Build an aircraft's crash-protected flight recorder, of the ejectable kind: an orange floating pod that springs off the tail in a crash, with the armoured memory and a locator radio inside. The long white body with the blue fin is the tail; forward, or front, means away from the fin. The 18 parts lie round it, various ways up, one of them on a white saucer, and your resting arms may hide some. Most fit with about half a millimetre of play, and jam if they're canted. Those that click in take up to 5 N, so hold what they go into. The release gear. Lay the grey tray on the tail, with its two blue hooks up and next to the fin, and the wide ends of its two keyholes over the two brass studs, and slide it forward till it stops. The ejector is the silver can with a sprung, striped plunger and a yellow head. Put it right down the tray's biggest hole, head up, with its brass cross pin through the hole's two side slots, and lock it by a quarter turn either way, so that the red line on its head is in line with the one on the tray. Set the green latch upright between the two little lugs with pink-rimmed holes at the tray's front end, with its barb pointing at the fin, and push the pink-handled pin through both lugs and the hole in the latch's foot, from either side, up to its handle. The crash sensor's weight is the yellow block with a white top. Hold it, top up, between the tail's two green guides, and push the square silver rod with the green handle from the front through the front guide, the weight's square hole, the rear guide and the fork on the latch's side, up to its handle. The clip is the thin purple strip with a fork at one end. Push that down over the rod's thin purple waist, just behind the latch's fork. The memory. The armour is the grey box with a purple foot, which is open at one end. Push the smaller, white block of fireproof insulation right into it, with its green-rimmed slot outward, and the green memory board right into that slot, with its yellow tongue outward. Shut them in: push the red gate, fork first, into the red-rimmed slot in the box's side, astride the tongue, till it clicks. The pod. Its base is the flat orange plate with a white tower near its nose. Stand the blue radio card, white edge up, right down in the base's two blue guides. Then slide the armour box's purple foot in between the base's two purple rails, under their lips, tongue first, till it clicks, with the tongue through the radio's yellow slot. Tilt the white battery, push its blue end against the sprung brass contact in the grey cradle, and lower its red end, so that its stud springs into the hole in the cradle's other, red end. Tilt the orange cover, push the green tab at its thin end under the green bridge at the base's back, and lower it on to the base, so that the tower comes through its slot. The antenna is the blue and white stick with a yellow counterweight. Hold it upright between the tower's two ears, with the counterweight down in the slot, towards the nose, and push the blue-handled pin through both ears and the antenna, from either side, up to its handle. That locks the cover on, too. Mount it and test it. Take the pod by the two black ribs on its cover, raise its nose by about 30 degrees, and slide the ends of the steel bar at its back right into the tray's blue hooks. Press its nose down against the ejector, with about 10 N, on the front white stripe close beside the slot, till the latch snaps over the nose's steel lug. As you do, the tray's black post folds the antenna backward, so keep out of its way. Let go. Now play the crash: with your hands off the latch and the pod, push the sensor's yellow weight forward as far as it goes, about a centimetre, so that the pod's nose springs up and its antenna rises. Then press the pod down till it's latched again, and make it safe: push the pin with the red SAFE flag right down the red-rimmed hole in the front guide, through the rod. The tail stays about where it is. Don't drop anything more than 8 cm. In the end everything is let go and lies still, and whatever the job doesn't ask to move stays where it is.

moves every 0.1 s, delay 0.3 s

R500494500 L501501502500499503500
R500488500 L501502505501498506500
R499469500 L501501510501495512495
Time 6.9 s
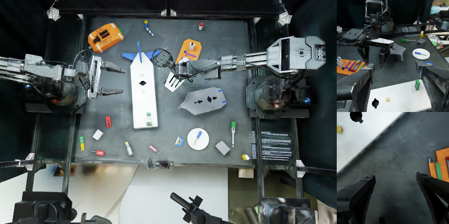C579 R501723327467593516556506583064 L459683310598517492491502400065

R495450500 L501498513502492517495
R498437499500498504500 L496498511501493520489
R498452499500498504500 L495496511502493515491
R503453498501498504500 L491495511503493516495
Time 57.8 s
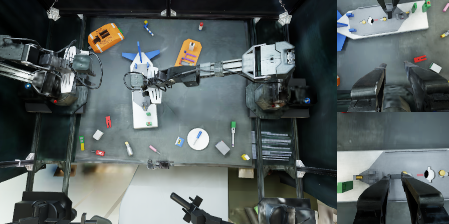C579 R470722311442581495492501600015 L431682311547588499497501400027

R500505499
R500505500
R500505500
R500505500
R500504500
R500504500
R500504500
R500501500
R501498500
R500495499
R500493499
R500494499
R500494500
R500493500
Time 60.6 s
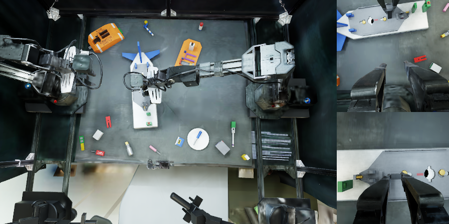C579 R470722311443582495491501600015 L431682311547588499497501400027

R496494500
R496493500
R497494500
R496494500
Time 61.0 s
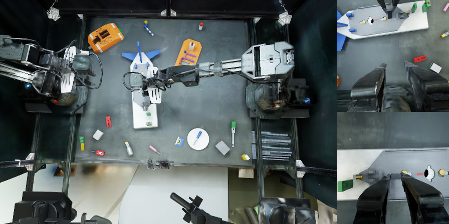C579 R470722311444583495491500600015 L431682311547588499497501400027

R496494499
R496494499
R496494500
R496494500
R496494500
R496494500
R496494500
R496494499
R496494500
R496494500
R496494500
R496494500
R496494500
R496494500
R496494500
R496494500
R496494500
R496494500
R496494500
R496494500
R496494499
R496494500
R496494500
R496494500
R496494500
R496494500
R496494500
R496494500
R496494500
R494488500
R492483500500502501490
R493484500
R493484500
R492485500500500504490
R493485500500501504490
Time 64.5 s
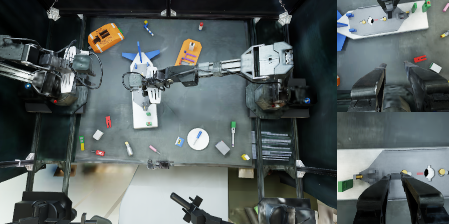C579 R470722311446584495492501600015 L431682311547588499497501400027

R493485500500500504490
R493484500500500504490
R493484500500501504490
R493485500500501504490
R493484500500500504490
R493484500500500504490
R492484500500500504490
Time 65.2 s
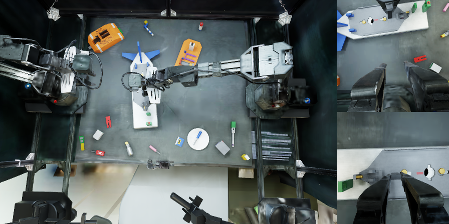C579 R470722311446584495492500600015 L431682311547588499497501400027

R492484500500501504490
R493485500500501504490
R493485500500500504490
R493485499500500504490
R493485500500500504490
R493485500500500504490
R493485500500500504490
R491479500500501503490
R489473500
R488473499500501503490
R489474500500501505490
R489475499500501506490
R489476500500501506490
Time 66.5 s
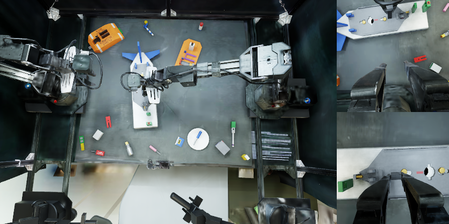C579 R470722311449586496493500600015 L431682311547588499497501400027

R489476500500501507490
R489476499500501507490
R489476499500500507490
R489476500500501507490
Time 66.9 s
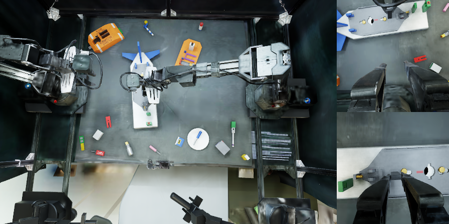C579 R470722311450586496493500600015 L431682311547588499497501400027

R489476500500500507490
R489476500500500507490
R489476500500500507490
R489476500500501507490
R490476500500501507490
R489478500500500507490
R489479500500500507490
R490482500500500506490
R489483500500500507490
R489485500500500506490
R491487500500501505490
R493490500501501505490
R494493499501502505490
R496497499500501504490
R499502498499500501490
R501507498
R502511498500500500490
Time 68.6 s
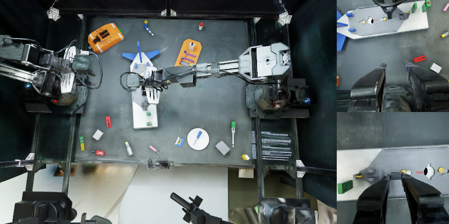C579 R470722312448586497494500600015 L431682311547588499497501400027

R502515497501501499490
R504518497501500497490
R506521497500500496490
R506521498500499496490
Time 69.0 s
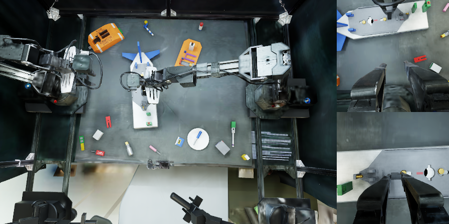C579 R469722312447585497495500600015 L431682311547588499497501400027

R507523497500499496490
R508526498500500496490
R509528498500499496490
R500500500500500500490
R500500500
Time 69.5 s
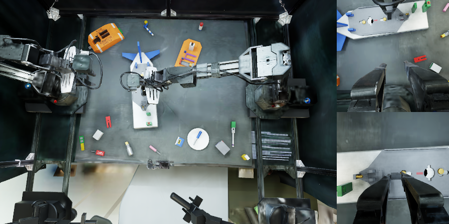C579 R469722312447585498495500600015 L431682311547588499497501400027

R501504500
R501504500
R500504500
R500504500
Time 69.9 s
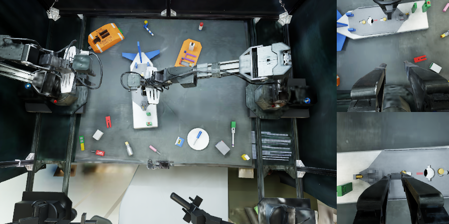C579 R469722312446584498495500600015 L431682311547588499497501400027

R500504500
R500504500
R500504500
R500503500
R501503500
R501503500
R501504500
R500502500
R501503500
R501500500
R500497500
R501495500
R500492500
R500492500500499501490
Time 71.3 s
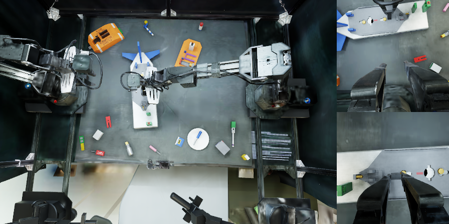C579 R469722312447585498495500600015 L431682311547588499497501400027

R499493500500497502490
R498492500500497502490
R498492499
R499493500
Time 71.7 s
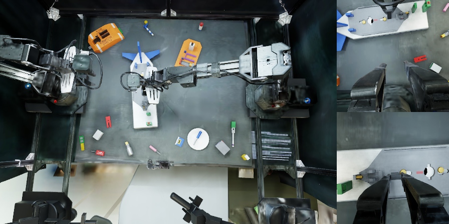C579 R470722312448585497494500600015 L431682311547588499497501400027

R498493499
R498493500
R498493500
R498493500
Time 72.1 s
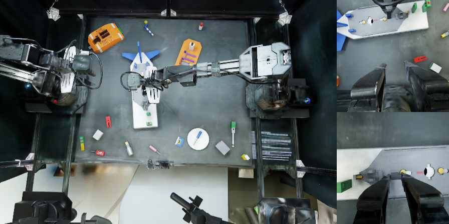C579 R470722312448585496493500600015 L431682311547588499497501400027

R498493500
R498493500
R498493499
R499494499
R499494499
R499494499
R499494499
R499494499
R499494499
R499495499
R498494499
R499495500
R499495500
R499495500
R498495500
R499497500
R498498500
R499501500
R499503500
R500505500501501500490
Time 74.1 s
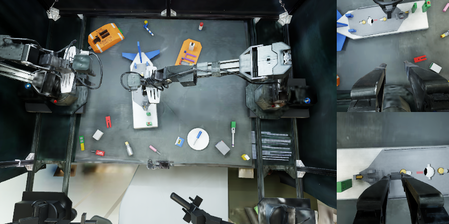C579 R470722312448585496492500600015 L431682311547588499497501400027

R501507500
R501510500500500497490
R502513501498499495490
R502516500499500494490
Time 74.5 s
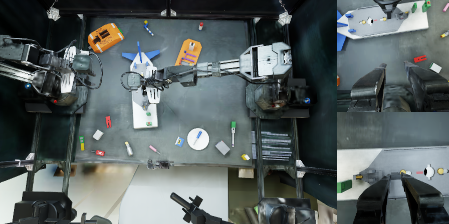C579 R470722312447585497493500600015 L431682311547588499497501400027

R501518501500501496490
R500520500502501498490
R501524500
R503527500
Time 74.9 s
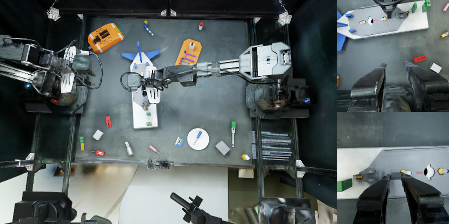C579 R470722312448586496492500600015 L431682311547588499497501400027

R506529500500500496490
R508533500498500493490
R509532500498500492490
R510535500499500492490
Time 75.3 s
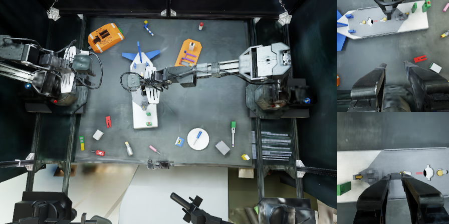C579 R469722312446584497493498600015 L431682311547588499497501400027

R511539499499500492490
R511542500499500492490
R500500500500500500490
R500500500
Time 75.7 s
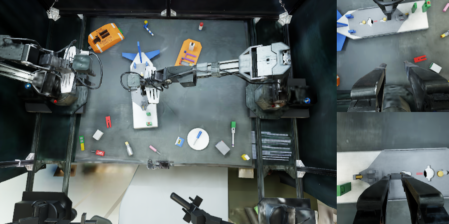C579 R469722312446584497492499600015 L431682311547588499497501400027

R502506500
R502506501
R502506501
R502506500
R502506500
R502506500
R502506500
R502506500
R501506500
R502506501
R501505500
R501505500
R501505500
R501505500
R501505500
R501505500
R501505500
R501505501
R501505500
R503506499499500497490
R504506498499500496490
R504507498499500496490
R504508498500500497490
R504509499500500497490
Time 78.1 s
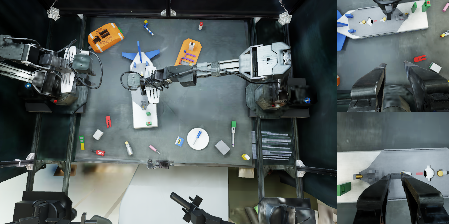C579 R469722312446584496493500600015 L431682311547588499497501400027

R504511499500500497490
R504511499500500497490
R504510499500500497490
R503508499
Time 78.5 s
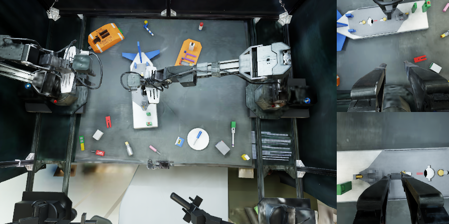C579 R469722312446584496493500600015 L431682311547588499497501400027

R501504499499500499490
R501505499
R501506499
R501506499
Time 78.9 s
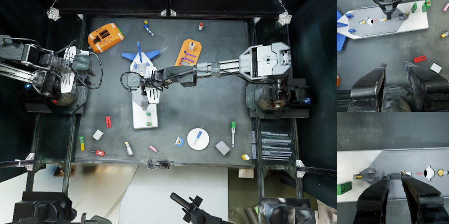C579 R469722312446584496493500600015 L431682311547588499497501400027

R501506499
R501506499
R501506498
R501506498
R501505499
R501505499
R501505500
R501505500
R501505500
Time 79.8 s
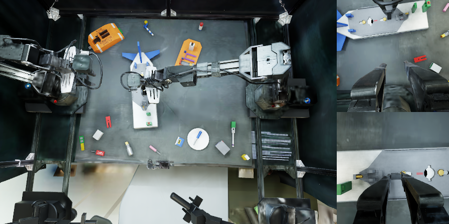C579 R469722312446584496493500600015 L431682311547588499497501400027

R501505499
R501505499
R501505499
R501505500
R501506500
R501506497500499499490
R502506494
R502507491
R502507491
R502506487
R503506485499498498490
R503506482499498498490
R503506481
R503506478499497499490
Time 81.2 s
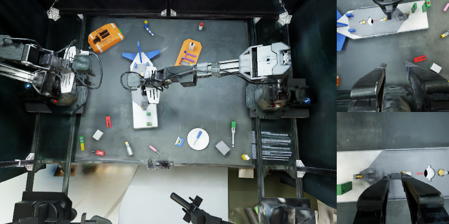C579 R469722312446584496493500600015 L431682311547588499497501400027

R503506475499496499490
R503506473499496498490
R503505477499496498490
R504506475499496498490
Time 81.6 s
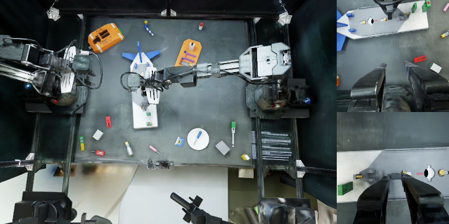C579 R469722311446584496493500600015 L431682311547588499497501400027

R504506472499496498490
R504506469499495498490
R504506469499495498490
R504506469499495498490
R504506469499495498490
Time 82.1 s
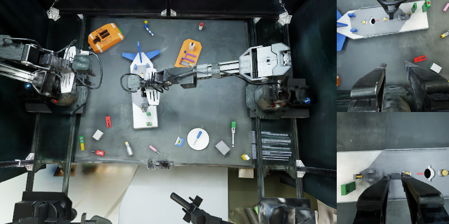C579 R469722310446584496493500600015 L431682311547588499497501400027

R504506473499496498490
R503506476499496498490
R503505478500496498490
R503505481500497499490
R503505484500497499490
R503505486
R503505489500498499490
R502505492
R502504495500499499490
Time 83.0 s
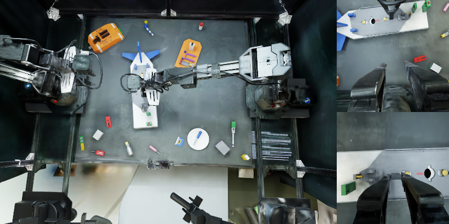C579 R469722310446584496493500600015 L431682311547588499497501400027

R502505495
R503506494
R503506494
R503506494
R502505494
R502505494
R503506494
R503506494
R503506494
R502505494
R502505495
R503506497
R503506493500498498490
R503506488499497498490
R503506485499497499490
R503506485499497499490
R503506482499497498490
R503505478499497499490
R503506474499496498490
R504506473499496498490
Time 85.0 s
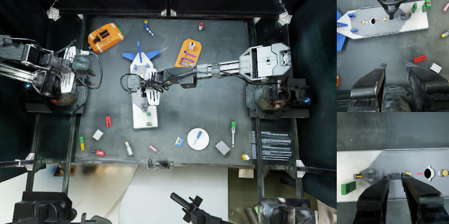C579 R469722310446584495492501600015 L431682311547588499497501400027

R504506470499495498490
R504507465499494498490
R505506462499494498490
R505506461499494498490
R505506462499494498490
R505506462498494498490
R504506466498494498490
R504506470499495498490
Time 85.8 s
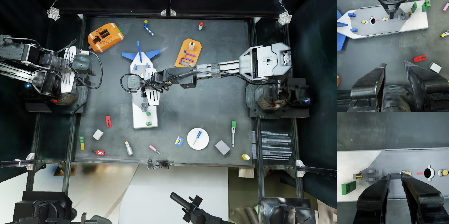C579 R469722310446584496493500600015 L431682311547588499497501400027

R504506474499496499490
R503506478499496499490
R503506481499497499490
R503505485
R502505487499498499490
R502506490
R502505492500499499490
R502506495
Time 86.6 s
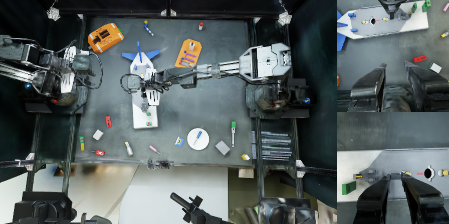C579 R469722310446584495492501600015 L431682311547588499497501400027

R502506495
R503506495
R503506495
R502506495
R502506495
R502506495
R502506495
R503506495
R503506495
R502506495
R502506495
R502506495
R503506495
R502506496
R501506498
R502506494
R502506489499498499490
R502506486
R503506483
R503506479499498498490
R503505476499498498490
R503506472498497498490
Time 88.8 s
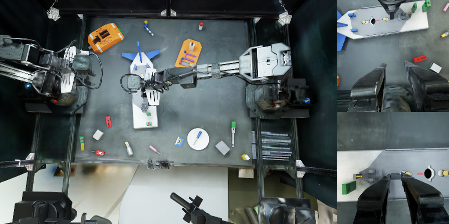C579 R469722310446584495492501600015 L431682311547588499497501400027

R503506470498496498490
R503505470499496499490
R503505469500495499490
R503506468500494499490
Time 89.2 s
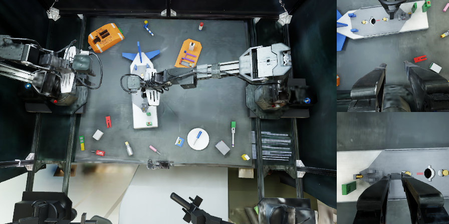C579 R469722310446584496493500600015 L431682311547588499497501400027

R503505468500493499490
R503505468500493498490
R503506468499493498490
R503505467498492498490
R503506468497492499490
R503506470497494499490
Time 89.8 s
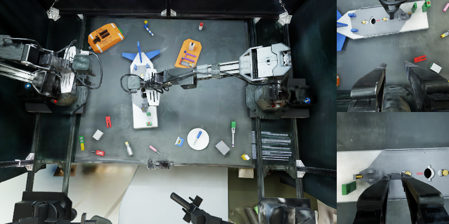C579 R469722309447584496493500600015 L431682311547588499497501400027

R503507473497496498490
R503507472497497498490
R503507473496497498490
R503506473498498499490
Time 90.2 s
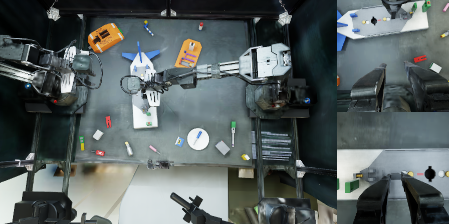C579 R470722308447585493490501599015 L431682311547588499497501400027

R503506473500499499490
R503506472501499499490
R503505473502498499490
R502505472500496499490
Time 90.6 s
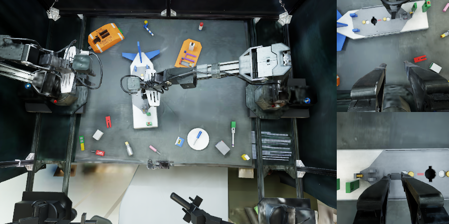C579 R470722308447585493490502600015 L431682311547588499497501400027

R503505473498493499490
R503506473496492499490
R503506473495492498490
R503507477496495498490
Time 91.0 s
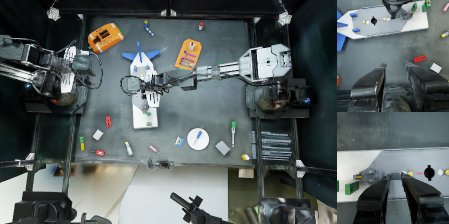C579 R470722308447585496493500600015 L431682311547588499497501400027

R502506481498497499490
R501506485500499499490
R501506488501500499490
R502506490
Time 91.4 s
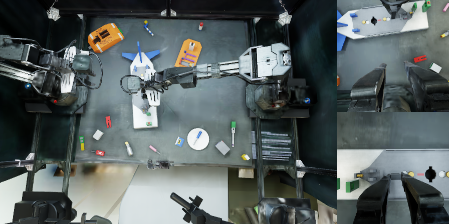C579 R470722308447584492489503599015 L431682311547588499497501400027

R502505485
R502505481
R503506477499497499490
R503505474499496499490
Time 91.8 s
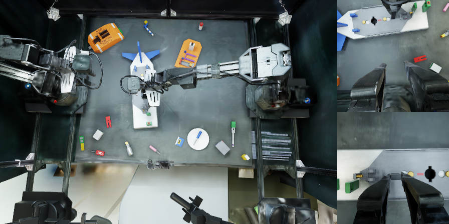C579 R470722308447585493490501599015 L431682311547588499497501400027

R503506470499496499490
R503506466498495499490
R504506463498495499490
R504506459498494498490
R504505460498494498490
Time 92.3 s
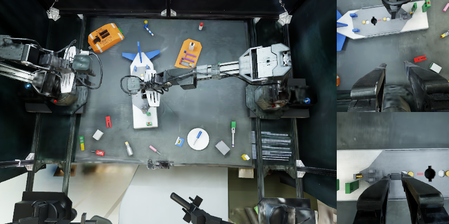C579 R470722308447585494491501600015 L431682311547588499497501400027

R504505460498494499490
R504505464498495499490
R504506468498495499490
R503506472498496499490
R502505475499497499490
R502505479499497499490
R503505483499498499490
R502506487
R502505489
R502506491499499499490
R502506495
R501506497500500499490
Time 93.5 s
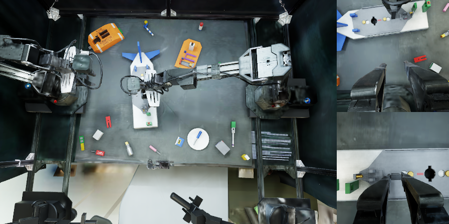C579 R470722308447585494491501600015 L431682311547588499497501400027

R501506500
R501505500
R501505500
R501505500
R501505500
R501505500
R501505500
R501505500
R501505500
R501505500
R501505500
R501505500500501499520 L504504504502500497500
R501505500500501499520 L508509508504500495500
R502502500500501499515 L521521510509504491500
R502496499 L532531511513508487500
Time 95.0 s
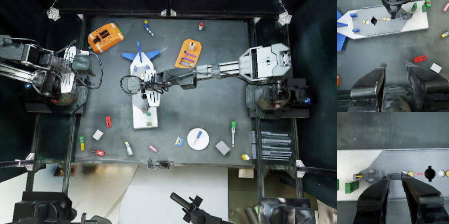C579 R470722308447585494491501600016 L432682311547588499497501400027

R506488500 L539537501514514484505
R510481500 L541539491514519484505
R521468501 L537539475512524485507
R529459502500501503500 L533540466510526486505
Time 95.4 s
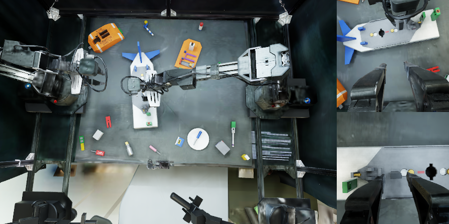C579 R471724308449586494491501600033 L440689315558581505493512401028

R544459503500502503500 L525539455506529488505
R555462504499504502500 L519539448503530490500
R561465504499504501500 L510538443499530492500
R563466504500504501500 L502537440497531494500
